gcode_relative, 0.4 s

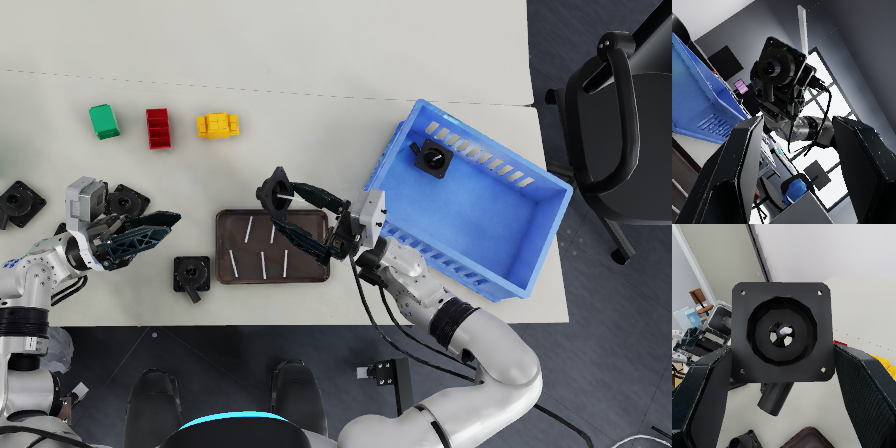R 303 -73 191, 51 86 8, 83 -46 -31, 53. L 288 78 161, 19 -90 39, -56 23 79, 39. Camera 141 3 860, 20 -19 -96, -6 -98 18

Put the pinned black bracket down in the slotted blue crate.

T1 G91 G1 X27.1 Y-96.2 Z-23.0 A-19.9 B3.8 C-14.6 S11.9
T2 G91 G1 X-12.1 Y-12.2 Z-20.6 A23.8 B-15.8 C-11.6 S40.5
